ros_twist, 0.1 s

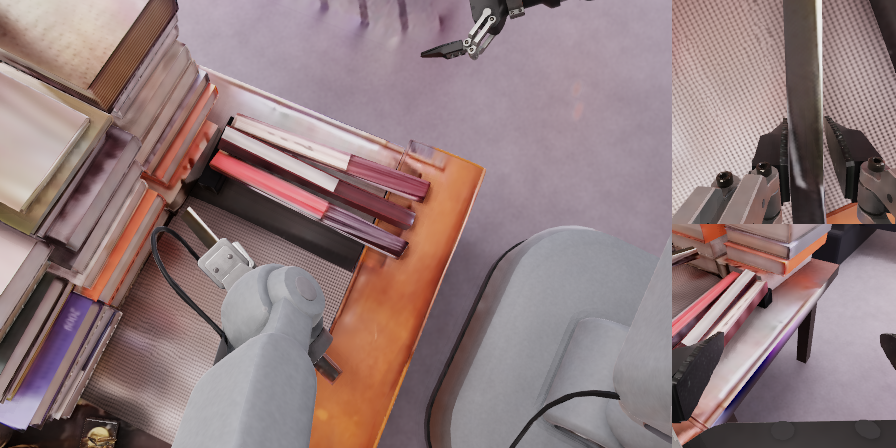R 416 -278 190, 76 52 -40, 57 -82 1, 100. L 437 154 84, 21 -7 -97, -32 -95 -1, 22. Camera 289 194 965, 11 -20 -97, -88 -48 0

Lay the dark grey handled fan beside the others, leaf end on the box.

right_twist: {linear: {x: 0.000, y: 0.000, z: 0.000}, angular: {x: 0.00, y: 0.00, z: 0.00}}
right_gripper: {position: 0.100}
left_twist: {linear: {x: -0.018, y: -0.149, z: -0.005}, angular: {x: -0.08, y: -0.02, z: 0.45}}
left_gripper: {position: 0.000}
